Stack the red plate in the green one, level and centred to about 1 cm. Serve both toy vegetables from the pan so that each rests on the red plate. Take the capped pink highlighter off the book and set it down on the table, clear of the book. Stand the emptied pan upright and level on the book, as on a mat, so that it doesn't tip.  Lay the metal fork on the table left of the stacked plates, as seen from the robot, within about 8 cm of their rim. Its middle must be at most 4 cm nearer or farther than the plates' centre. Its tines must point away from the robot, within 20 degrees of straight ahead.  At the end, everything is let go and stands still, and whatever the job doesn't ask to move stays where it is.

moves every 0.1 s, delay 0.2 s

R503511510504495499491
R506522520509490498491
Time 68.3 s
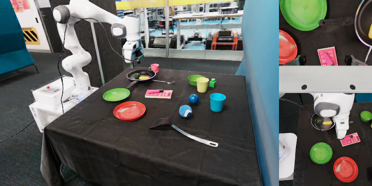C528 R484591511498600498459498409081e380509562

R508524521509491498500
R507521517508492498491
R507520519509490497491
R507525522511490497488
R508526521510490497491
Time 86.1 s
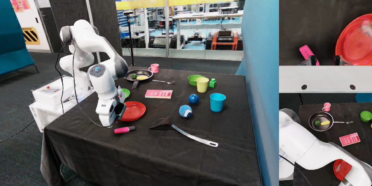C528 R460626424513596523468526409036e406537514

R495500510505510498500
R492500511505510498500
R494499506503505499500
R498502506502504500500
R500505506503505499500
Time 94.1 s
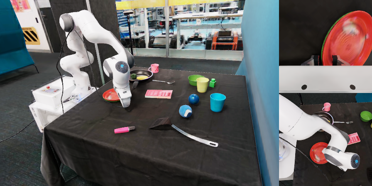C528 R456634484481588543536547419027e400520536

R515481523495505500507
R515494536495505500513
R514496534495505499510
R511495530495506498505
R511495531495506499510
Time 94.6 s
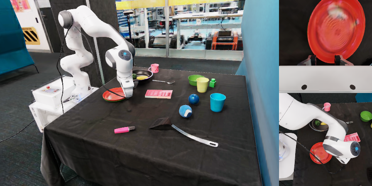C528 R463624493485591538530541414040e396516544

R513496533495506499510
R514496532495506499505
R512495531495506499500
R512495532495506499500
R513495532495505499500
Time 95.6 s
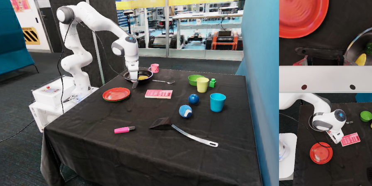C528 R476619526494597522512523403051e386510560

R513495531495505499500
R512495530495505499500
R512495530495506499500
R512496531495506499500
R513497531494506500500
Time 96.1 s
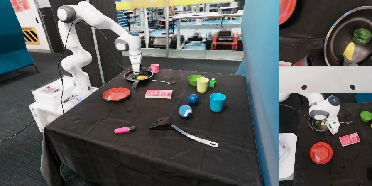C528 R483616543498599514502514401051e383510565

R513498530494505500500
R509499518497503500500
R508503514498503499500
R507506512498504499500
R509507519497503500500
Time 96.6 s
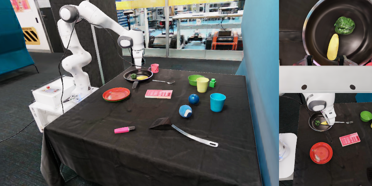C528 R488614557499600507494506400051e384510568

R505504512
R505505504498502500500
R503507504
R503509507498501499500
R503508505
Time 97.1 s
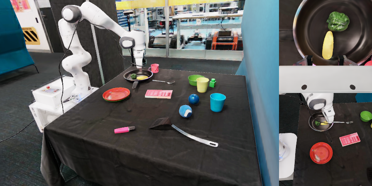C528 R491617562500600503489503401051e386510568

R502505502499501500500
R502506501499502500500
R502506501
R501508502
R501506501499501500500
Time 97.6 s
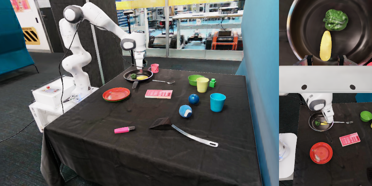C528 R491620564500600501487501401051e388511567

R501502500
hold
hold
hold
R501511501
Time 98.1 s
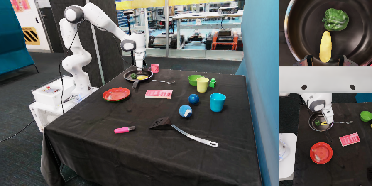C528 R491622564501600500486500401051e390511566

R501523501
R501531500
R501529499
R501519499
R500514499
R500508499
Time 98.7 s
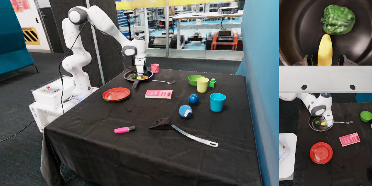C528 R492633565500600500486500401051e397513563

R500505499
R501502500500500500460
R501502500500500500460
R501501500500500500462
R501501500500500500471
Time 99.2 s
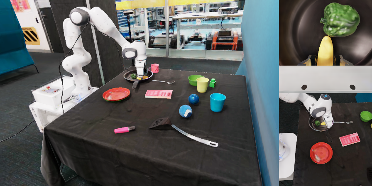C528 R492636564500600500486500401034e399514562

R500501500500500500471
R500501500500500500471
R500493500
R500485500
R500474500
R499469500
R499470501
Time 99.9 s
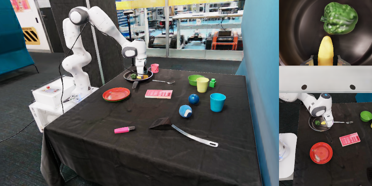C528 R492633564501600500486500401029e397513563

R498473501
R498485501
R498495500
hold
hold
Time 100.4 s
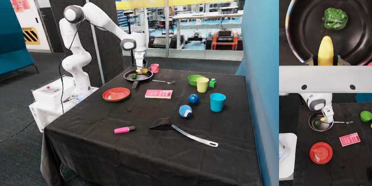C528 R492621564501600499486500401029e389511567

hold
hold
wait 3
R491499489
R482497477500498500490
R479497473
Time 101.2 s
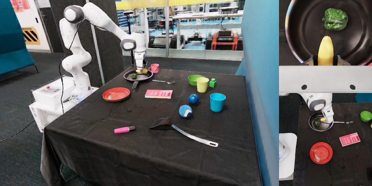C528 R491621564500600500486500401029e388511567

R480497476
R480498476500498500490
R478498472
R478497473500498500490
R479498474
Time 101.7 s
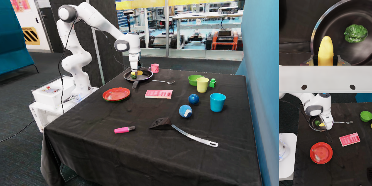C528 R481620550501600500489500401029e380509569

R479497473500499500490
R478497473500498500490
R478497474
R478497473500498500490
R478499472
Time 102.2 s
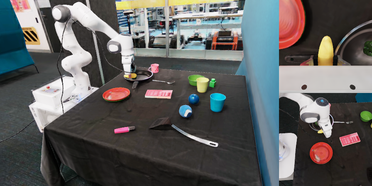C528 R470618536501600500492500400029e373509571

R478501473500498500490
R479503473
R480505473500498500490
R480508473
R481515476499498500490
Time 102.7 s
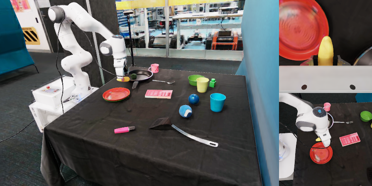C528 R459618523501600500495500400029e368509571

R485519480
R492515488
R497513492
R499513495500499500490
R498517496
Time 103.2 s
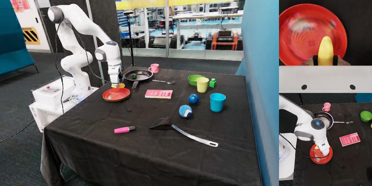C528 R450625512501600500497500400029e370509568

R499514496
R500509498
R500507499
R500508499
R500508499
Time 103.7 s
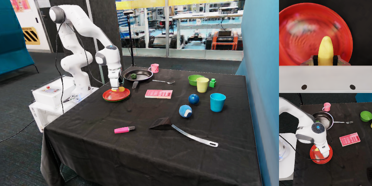C528 R450631511501600500498500400029e374509564

R501506499
R501505499
R501505499
R501504499
R501502500
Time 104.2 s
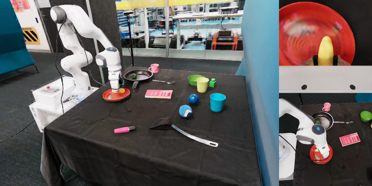C528 R450634511501600500498500400029e376509563

hold
hold
R500500500500499500518
R500500500500499500518
R500500500500500500514
hold
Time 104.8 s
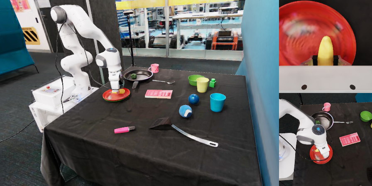C528 R450635511501600500499500400037e377509563

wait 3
R500485500
R500470500
R504465512500500500508
R509474524500499501508
R513489533500499501517
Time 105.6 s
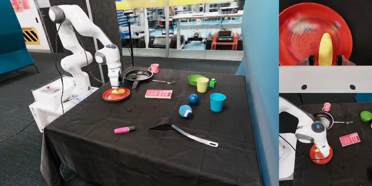C528 R450627511501600500499500400046e372509566

R513494533500500500514
R512496532500500500507
R512497533500500500514
R513497533501500500513
R513497532501500500507
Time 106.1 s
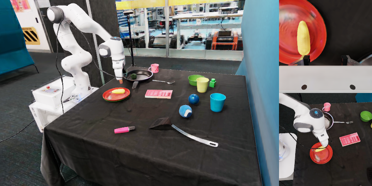C528 R456621527501600499500499400068e366509572

R513496533
R514496534
R513496533500499500500
R513497532
R513497532
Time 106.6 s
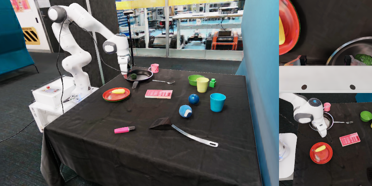C528 R463619545501600500501500400078e365509574

R514498533
R514498532
R512499529
R508499519
R507501515500499501500
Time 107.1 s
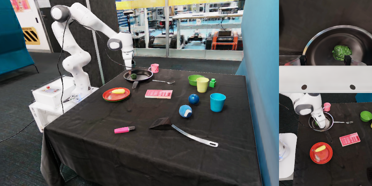C528 R470618561502600500501500400078e367509574

R507502514
R507503516
R505502511
R503502504
R503504504
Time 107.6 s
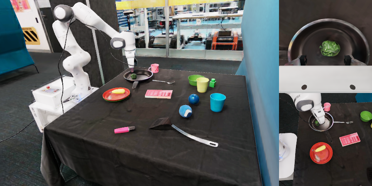C528 R473618569501600500502500400078e370509574

R503505504
R503506506
R503506505
R502504504
R502504502
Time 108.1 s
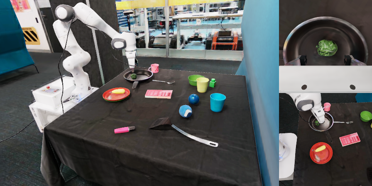C528 R474620572501600500502500400078e372509574

R501504501
R501504501
R501503500
hold
hold
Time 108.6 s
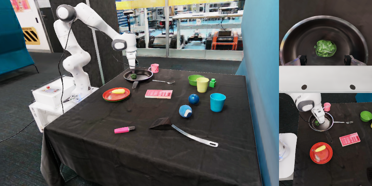C528 R475621573501600500502500400078e374509573

R500512500
R500524500
R501531500
R502529499
R501519500
R500515500
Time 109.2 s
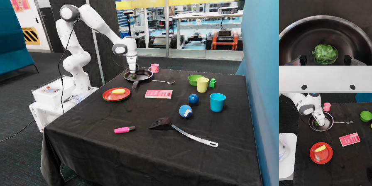C528 R475631573501600500502500400078e380509571

R500508500
R501505499
R501502500500500500460
R500501500500500500460
R500501500500500500460
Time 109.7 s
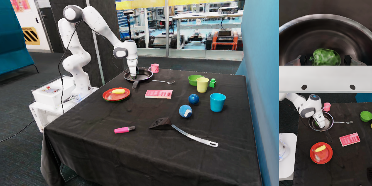C528 R475636572501600500502500400071e386510570

R500501500500500500460
R500500500500500500460
R500500500500500500460
R500500500500500500460
R500493500
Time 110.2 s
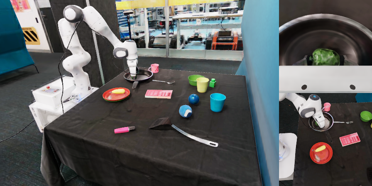C528 R475636572501600500502500400053e385510570

R500485500
R500474500
R499468501
R499469501
R499472500
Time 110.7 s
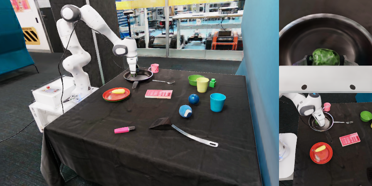C528 R475629572501600499502499400053e381509571

R499485500
R499495501
R499501501
hold
hold
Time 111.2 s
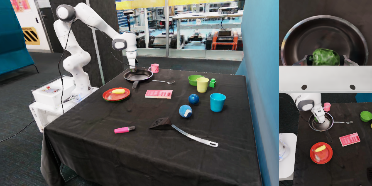C528 R475621572501600499502499400053e373509574

hold
hold
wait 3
R494499486500497500490
R488498473500493500490
R486498468500493500490
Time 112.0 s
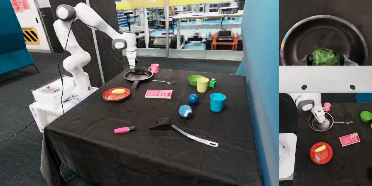C528 R475621572501600500503500400053e373509574

R486498471500493500490
R487499471500493500490
R485498466500493500490
R485498466500492500490
R486498468499492500490
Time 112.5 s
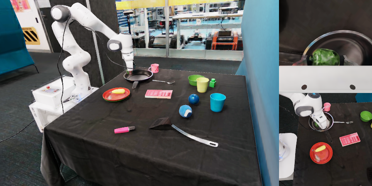C528 R468620556501600500516500401053e367509573

R486498467499493500490
R486498467499493500490
R486498467500492500490
R485498467500492500490
R485498467500492500490
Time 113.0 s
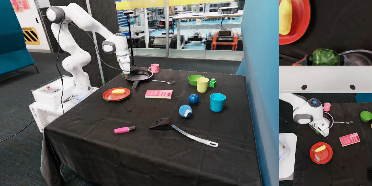C528 R460618539501600500530500405053e363509572

R485498467499493500490
R486498468499493501490
R486499467499492501490
R486500466500492500490
R487501466500493500490
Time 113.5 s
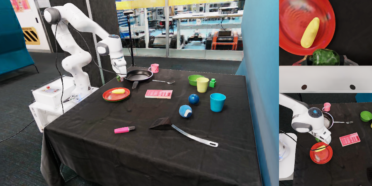C528 R453617523501600500544500410053e361509571

R487504467499493500490
R488505467499492500490
R487511468499492500490
R488514469499493501490
R494510481499496501490
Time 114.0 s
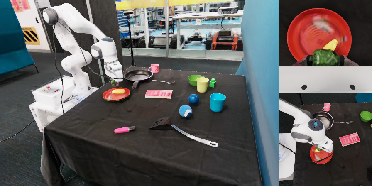C528 R445619506501600501556500417053e363509567

R497513487500496500490
R498515490500495500490
R496520489500496500490
R499512493
R500508497499498499490
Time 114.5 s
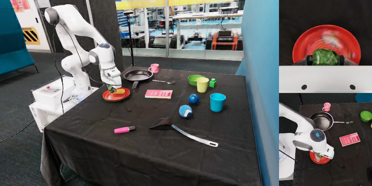C528 R442626498500600501563500423053e368509562

R500508499
R500512499
R501510499500499500490
R501506498
R500506498
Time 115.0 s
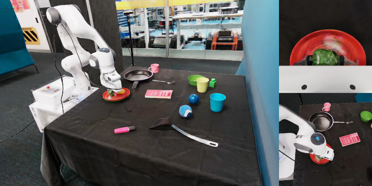C528 R441631497501600500565500424053e373509559

R501507499
R501509500
R501506499
R500503499
hold
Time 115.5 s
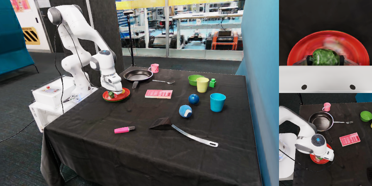C528 R441634496501600500566500425053e375509557

hold
hold
R501501499500500500524
R501501499500500500524
R500501499500500500519
hold
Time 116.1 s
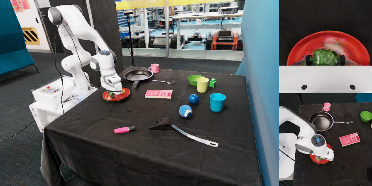C528 R441635496501600500566500425064e376509557

hold
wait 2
R500485501
R500471501
R509466508502502502495
R517474515504504504495
